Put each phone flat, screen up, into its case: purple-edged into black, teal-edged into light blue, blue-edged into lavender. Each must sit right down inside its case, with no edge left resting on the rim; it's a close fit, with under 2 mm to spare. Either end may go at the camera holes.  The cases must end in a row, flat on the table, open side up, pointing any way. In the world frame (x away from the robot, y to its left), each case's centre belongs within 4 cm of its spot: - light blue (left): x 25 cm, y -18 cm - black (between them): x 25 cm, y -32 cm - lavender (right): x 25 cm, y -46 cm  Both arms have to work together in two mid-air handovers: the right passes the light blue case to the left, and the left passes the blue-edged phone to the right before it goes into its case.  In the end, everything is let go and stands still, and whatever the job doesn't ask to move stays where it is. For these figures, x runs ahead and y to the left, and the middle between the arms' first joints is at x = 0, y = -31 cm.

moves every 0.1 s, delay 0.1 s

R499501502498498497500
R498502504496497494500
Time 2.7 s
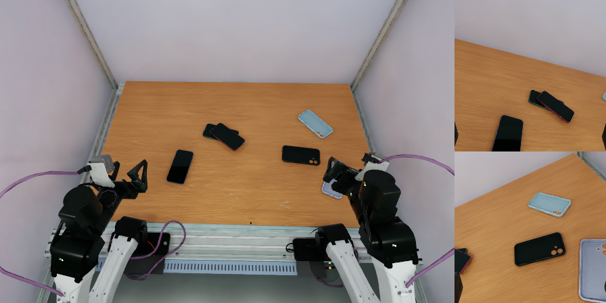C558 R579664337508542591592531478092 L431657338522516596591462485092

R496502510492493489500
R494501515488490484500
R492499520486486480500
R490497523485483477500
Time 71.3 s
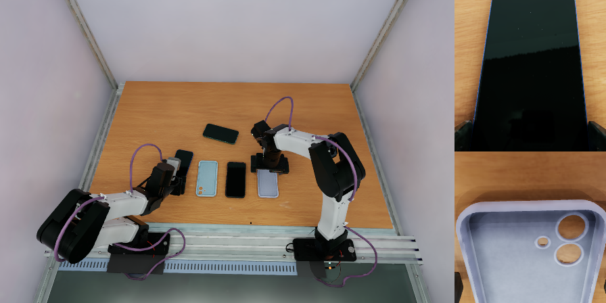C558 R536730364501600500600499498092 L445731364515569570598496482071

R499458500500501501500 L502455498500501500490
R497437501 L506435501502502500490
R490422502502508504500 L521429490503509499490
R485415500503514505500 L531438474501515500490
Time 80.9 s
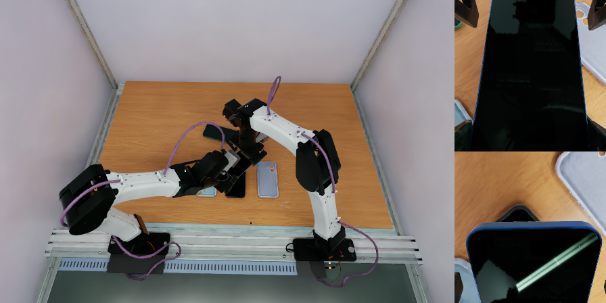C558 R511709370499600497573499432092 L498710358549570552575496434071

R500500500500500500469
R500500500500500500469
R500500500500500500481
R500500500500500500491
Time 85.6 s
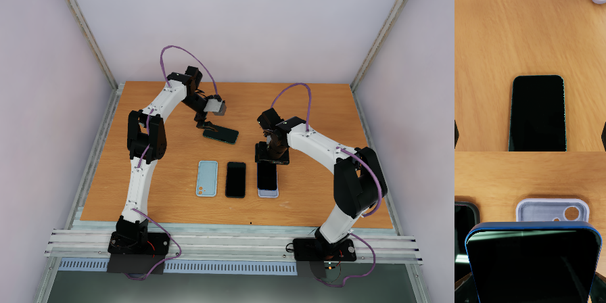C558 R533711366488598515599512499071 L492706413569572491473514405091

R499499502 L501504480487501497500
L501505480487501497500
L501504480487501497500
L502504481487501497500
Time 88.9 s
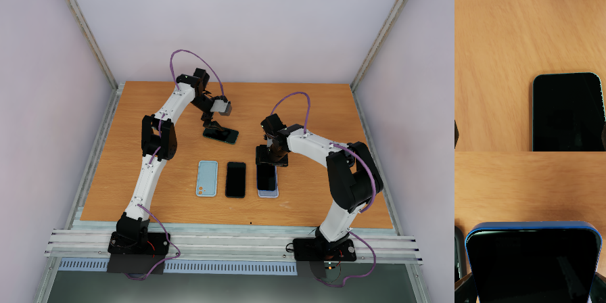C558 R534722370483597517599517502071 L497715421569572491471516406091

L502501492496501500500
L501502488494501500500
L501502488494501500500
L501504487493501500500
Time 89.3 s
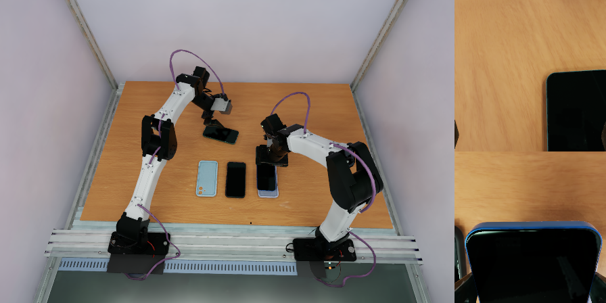C558 R534722370483597517599517502071 L498714423570572494472520406091

L501504490495501500500
L500503495497500500500
L500502498499500500500
L500503497
L499503494496500501500
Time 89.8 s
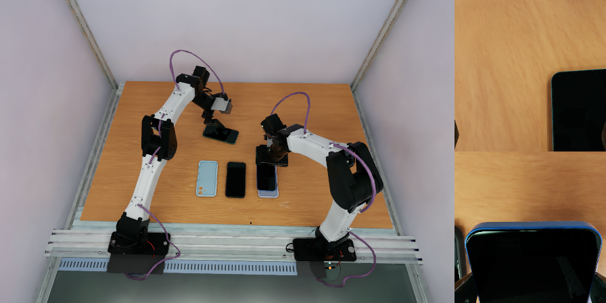C558 R534722370483597517599517502071 L498714425570571496472523407091

L499504492495500501500
L499504491495500501500
L499506489494500501500
L499506489493501500500
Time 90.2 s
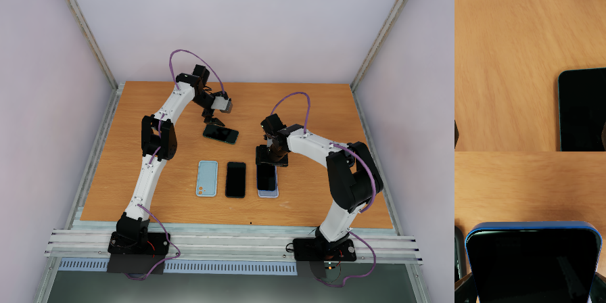C558 R534722370483597517599517502071 L498713426570572498472525407091

L499507488493501500500
L499506488493501500500
L499508487492500501500
L499508487492500501500
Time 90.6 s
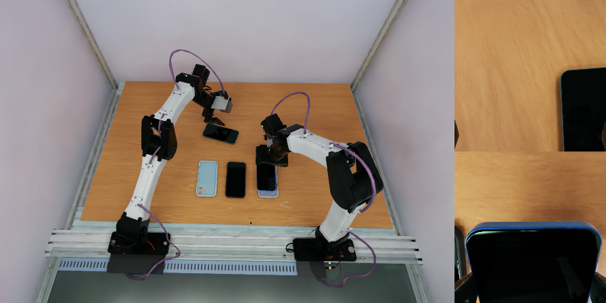C558 R534722370483597517599517502071 L498713426570571499472526408091

L499508487492500500500
L499508487492500500500
L499508487492500501500
L499506487492500500500
L499505487492501500500
L499505487492501500500
R501503497498500500490 L499505487492500500500
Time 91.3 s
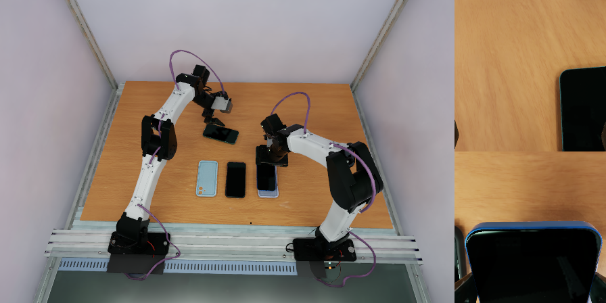C558 R534722370483597517599517502071 L498713426570572499472526408091

R503506493496500499490 L499508487492500501500
R504508489494500498490 L498510486491500501500
R505508486492500498490 L498510486491500501500
R506508484491500498490 L498510486491500501500
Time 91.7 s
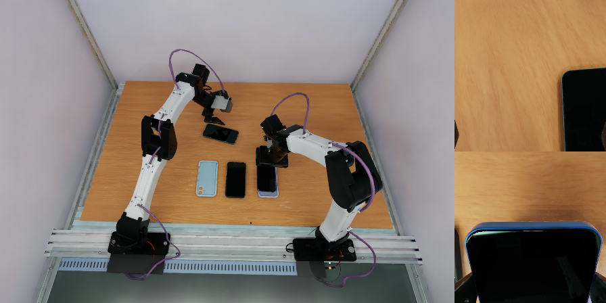C558 R534723369484597516599516501071 L498712426570571499472526408091

R506507482490500498490 L498510486491500501500
R506507480489500498490 L498510486491500501500
R506507479488501498490 L498510486491500501500
R508507482490501496490 L499509487492500501500
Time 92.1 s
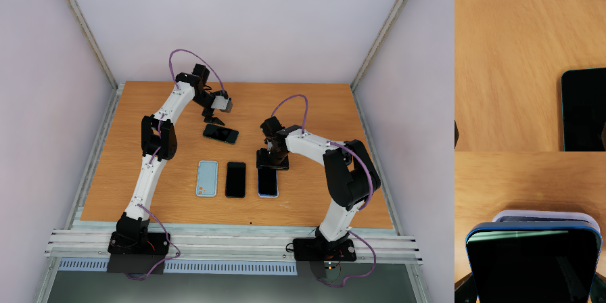C558 R535725366486599510599514501071 L498713426570572499472525407091

R510506486492501495490 L499507489494501500500
R512505488494501494490 L500503493496501499500
R514504490496501493490 L501500495
R513503491497501493490 L502498497
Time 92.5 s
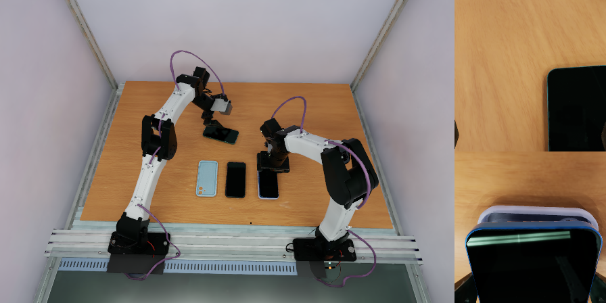C558 R536727364488599505599512500071 L497715424569573495472520406091

R515504491497501492490 L502498497
R516504491497501491490 L502498497
R516504491497501491490 L502498498
R514503491497501491490 L502498498
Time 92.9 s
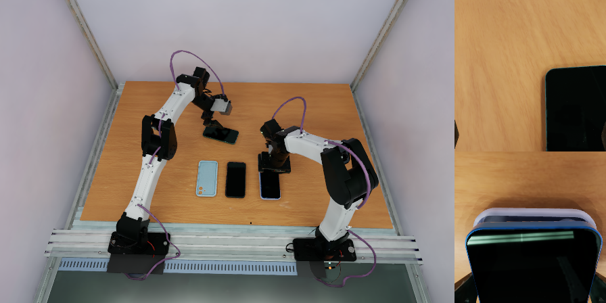C558 R538727364491599506600509500071 L497716423568573495472520406091

R511503492497501490490 L502498498
R510502493497502490490 L502498498
R508501494497502489490 L502498498
R506498494498502491490 L502498498
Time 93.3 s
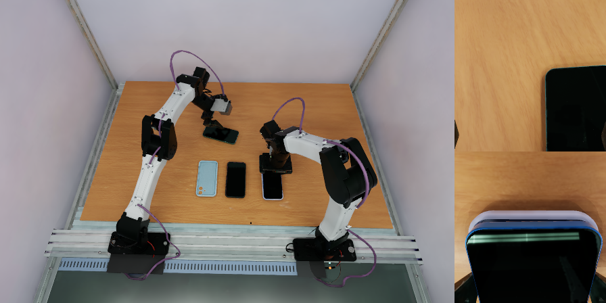C558 R540728364497600505600503499071 L497716423568573495472520406091

R506498494498502493490 L502498498
R506498494498502495490 L502498499
R506498494498502495490 L502498499
R506498494498502495490 L502498499
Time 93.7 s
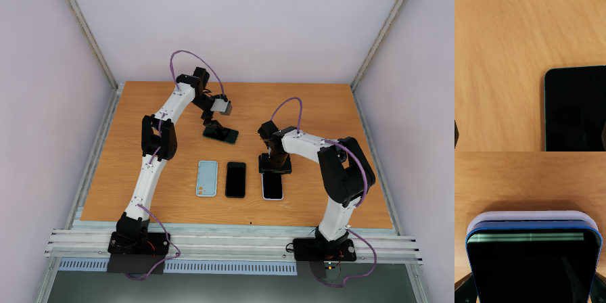C558 R540729364500600505600501499071 L497716423568573494472519406091

R506498494498502495490 L502497499
R505497494498501495490 L502497499
R505498494498501495490 L502497499
R504498495498501496490 L502498499
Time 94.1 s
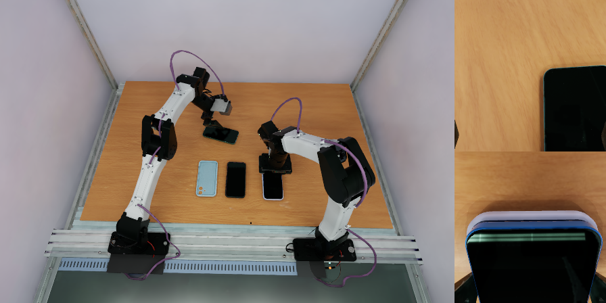C558 R541729363501600505600499498071 L497716423568573494471519406091

R503497497498501497490 L502497499
R503497497 L502498499
R502497497 L502498499
R502497497 L502497499
R502497497 L502498499
R502497497 L502497499
R502497497 L502497499
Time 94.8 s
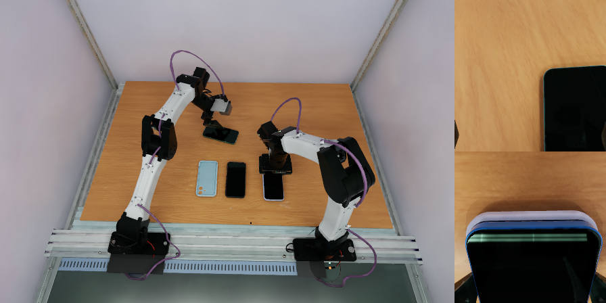C558 R541729363502600504600498498071 L497716423568573494471519406091

R502498498 L502497499
R501498499 L502497499
L502497499
L502498499
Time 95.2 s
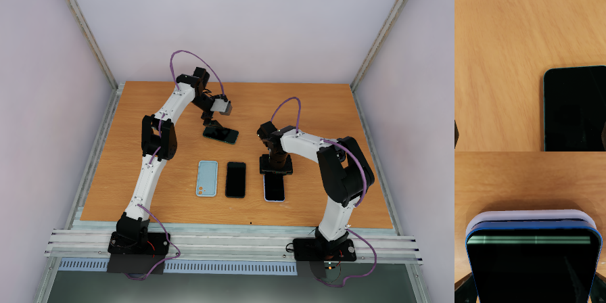C558 R542728362504600502600496498071 L497716423568573494471519406091

R499499501 L502498499
R499499501 L502498500
R499499502 L502498500
R499499502 L501498500
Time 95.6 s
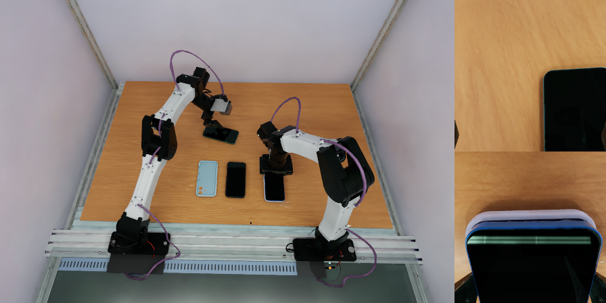C558 R542728362505600502600496498071 L497715423569572494471519406091

R499499502
R499499501 L501498500
R498499502 L501498500
R499499501
R499499501 L501498500
R499499501 L501499501
hold
R499500501501500500523 L503500495498500502500
R500500500500500500523 L504501489496499504500
R500500500500500500518 L506503480493499508500
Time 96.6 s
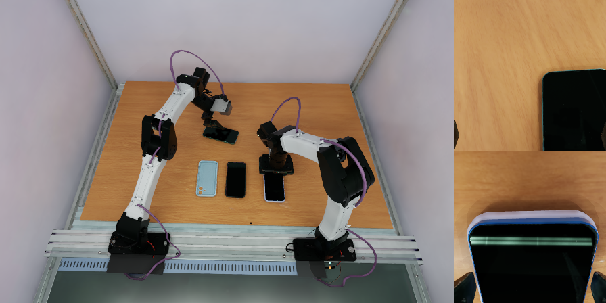C558 R542728362505600502600495498083 L497715422569572493471518406091

L507505473491498512500
R499491501 L509500473492498513500
R499482501 L509493475494498513500
R502465501 L505487485498498509500
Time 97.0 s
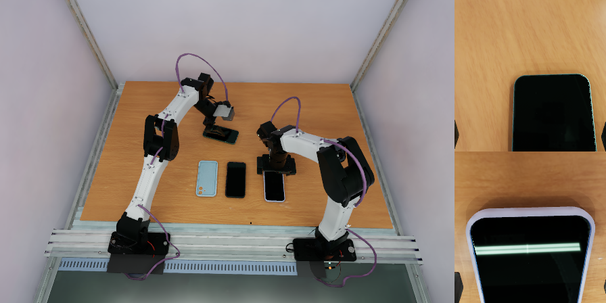C558 R542727362505600501600495498092 L499721416564576486470507405091

R505451499502500501500 L499485493500497507500
R522443495 L497485498502497505500
R538441491 L497487499502497505500
R550456487 L497487499502497504500
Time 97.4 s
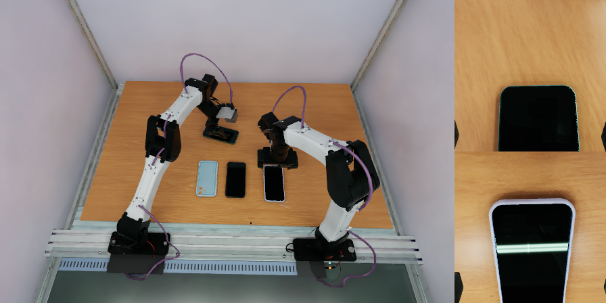C558 R543715362504600504600496497092 L500721413561577484470504405091

R554470486 L498486500503498504500
R544484487498496499500 L498486500503498504500
R536492487498495500500 L498486501504498504500
R526498488498495500500 L499485502504498503500
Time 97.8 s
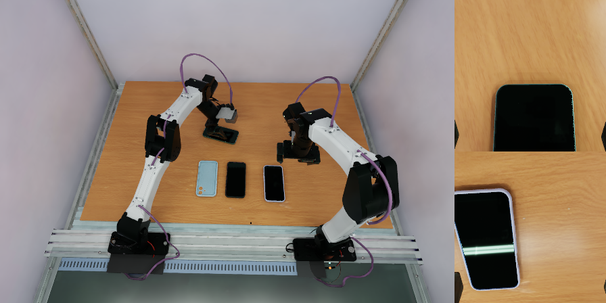C558 R558704361504600505600496493092 L500721413561578483471502404091

R520500489498495500500 L499485501504498503500
R511500492499496501500 L499485502504498503500
R506501494499496501500 L499485501503498503500
R503501494 L499485502504499503500
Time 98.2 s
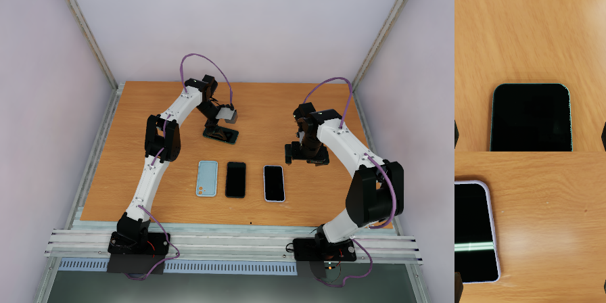C558 R563703359505600503600495496092 L499721412560578483471502404091

R502501495 L499485502504499503500
R502501495 L500485503504499503500
R502501496 L500485504505499503500
R502501496 L500485504505499503500
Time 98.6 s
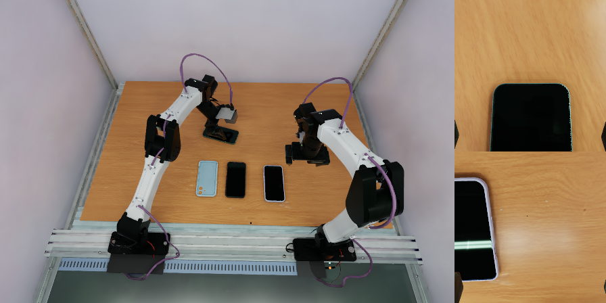C558 R563703358505600503600495497092 L499721412560578483471502404091

R502501496 L500487503504499503500
R502501496 L500488503504499503500
R502501496 L500487503504499503500
R501501497 L499488503504499503500
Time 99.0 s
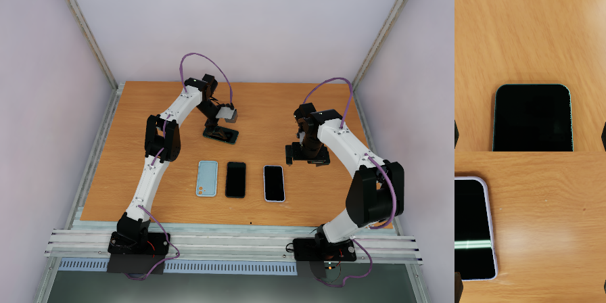C558 R564703358505600502600495498092 L500720412561578483471502404091

L499488503504499503500
L500488503504499503500
R498501500 L500488503504499503500
R498501501 L500488503504499503500
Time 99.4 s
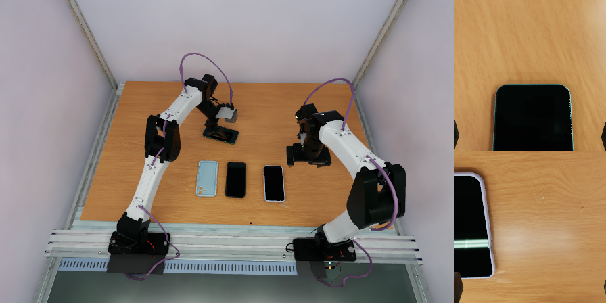C558 R564703357505600502600495498092 L500720412561578483471502404091

L500488503504499503500
L499488503504499503500
L500489502503499503500
L500490501503499502500
L501490500
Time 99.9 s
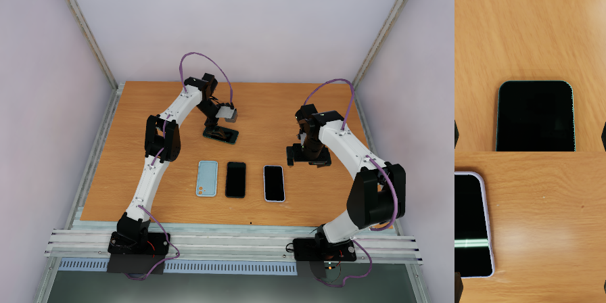C558 R564703357505600502600495498092 L499720413559579485471503404091

L502491500
L502492499
L501494498
L501495498
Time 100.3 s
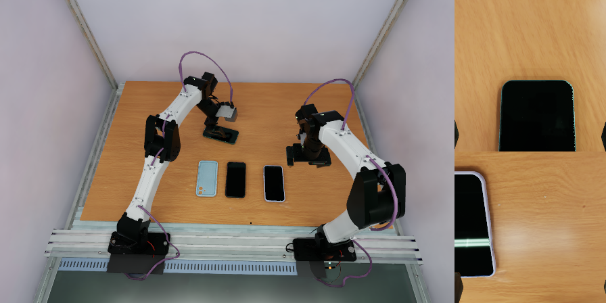C558 R564703357504600502600496498092 L499719414559579486472504404091

L502495498
L502495498
L501495498
L502495498
L502495498
L502495498
L502495498
L501495498
L502506497499500502500
L503514497498500503500
L503516497498500503500
L503522497497500503500
L503527497496500504500
L502531497495499504500
L502533498495499504500
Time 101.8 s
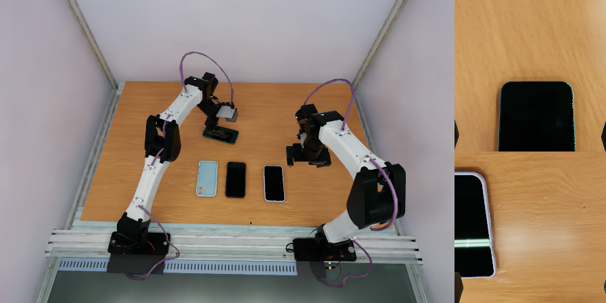C558 R564703357504600502600496498092 L499720413558580485471503404091

L502531498495499504500
L502527499496500503500
L502525499497500503500
L502524498498500502500
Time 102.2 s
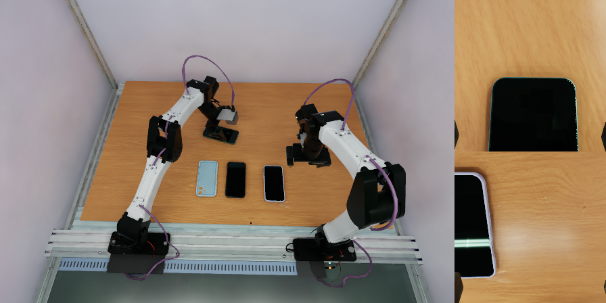C558 R564703357504600502600496498092 L499724413557580483472500404091

L502524498498500502500
L501523497497500503500
L502518498
L502517498
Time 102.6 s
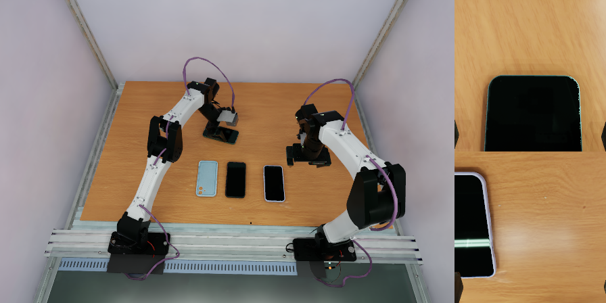C558 R564703357504600502600496498092 L499727413557580483472500404091

L502517498
L502517497
L502517498
L502517497
L502517497
L502517497
L502517497
L502517497
L502517497
L501517497
L501517497
L501518497
L501518497498500502500
L502518497498500502500
L501518497498500502500
L501517496497500502500
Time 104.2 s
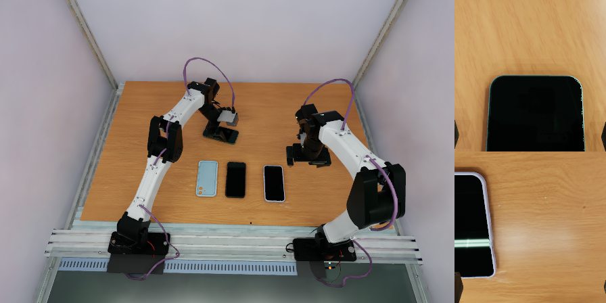C558 R564703357504600502600496498092 L499727414557580483472500404091

L501517496497500502500
L501517496497500502500
L501517496497500502500
L501517496497500502500
L501517496497500502500
L501517496497500502500
L501516496497500502500
L501515496497500502500
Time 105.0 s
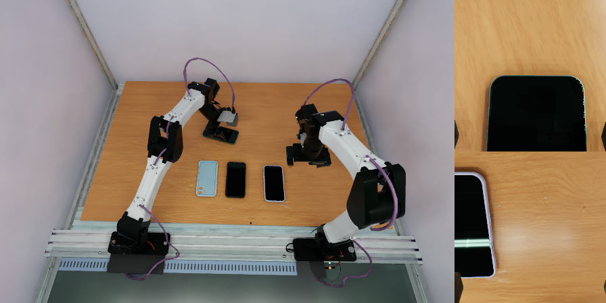C558 R564703357504600502600496498092 L500728413557581483472500404091

L500510497
L499505498
L499503499
L499503499
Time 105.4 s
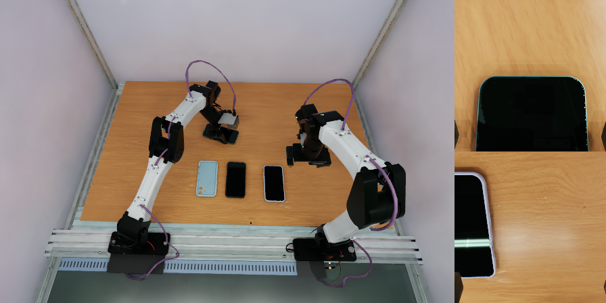C558 R564703357504600502600496498092 L500731413556581482471498404091

L499502499
L499502499
L499502499
hold
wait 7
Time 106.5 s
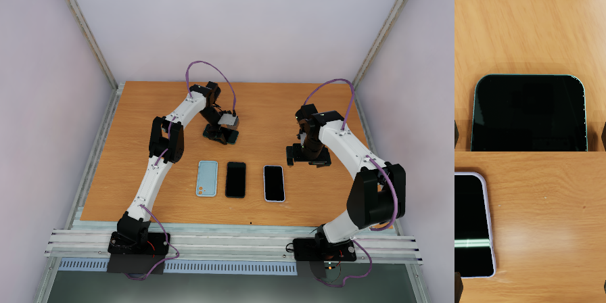C558 R564703357504600502600496498092 L500731412555581481472497404091

hold
L500500500500500500469
L500500500500500500469
L500500500500500500481
L500500500500500500490
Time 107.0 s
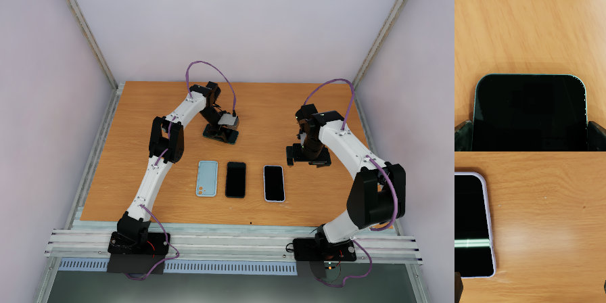C558 R564703357504600502600496498092 L499731412555581481472497404071

L500489500501500499490
L500478500502500498490
L500456499505499497490
L500434498508498495490
L498426493509491494490
L498422492511486492490
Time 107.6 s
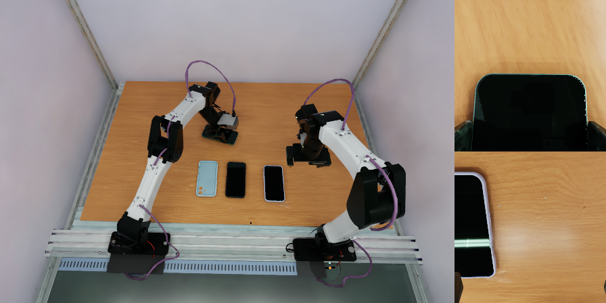C558 R564703357504600502600496498092 L498729410555581481473495404071

L497432488510479492490
L500444493511475492490
L500461494509471492490
L500470494508468492490
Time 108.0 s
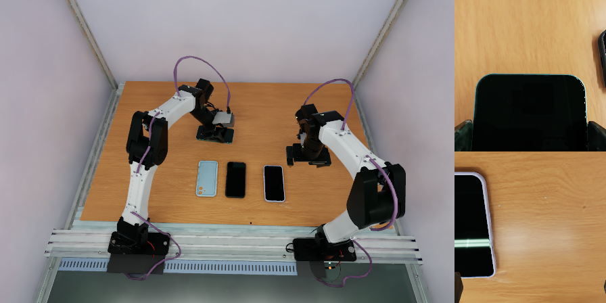C558 R564703357504600502600496498092 L494715401559581492491497400071

L500472494507466492490
L499469496509465492490
L500466498510464491490
L499465498510463491490
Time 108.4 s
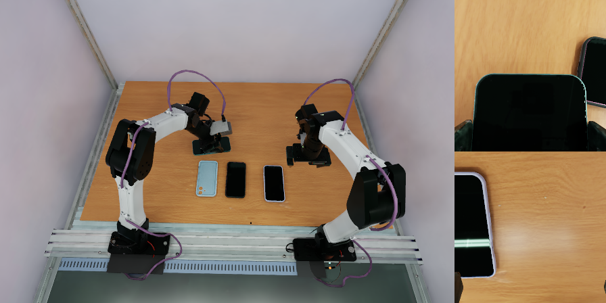C558 R564703357504600502600496498092 L490716391558581508522494403071

L498467498509462491490
L497468497508462491490
L495469497508461491490
L494470496508461491490
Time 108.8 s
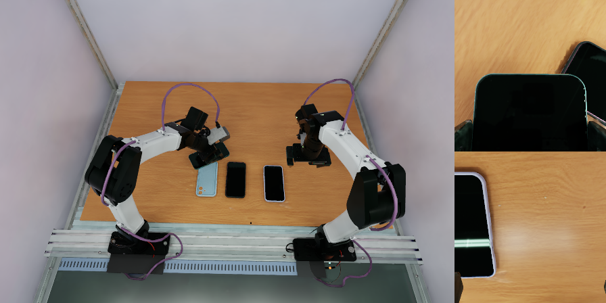C558 R564703357504600502600496498092 L487715382553581526552494415071

L493471495508461491490
L492472494508460491490
L491473494507460491490
L490474493507459491490
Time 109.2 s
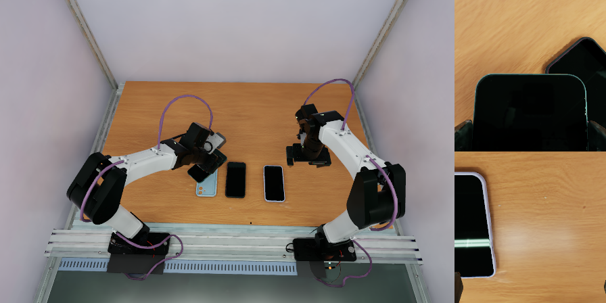C558 R564703357504600502600496498092 L484713373543581541576493436071

L488475492506458491490
L485478489505458492490
L483481488504459493490
L481484488504460494490
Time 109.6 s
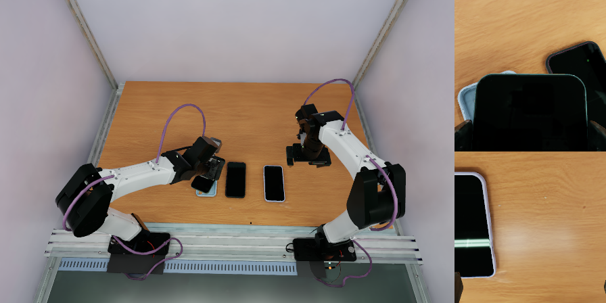C558 R564703357504600502600496498092 L482711365530579553593489464071

L483493495504465494490
L486501502505470494490
L490506512506479494490
L495511516506486495490
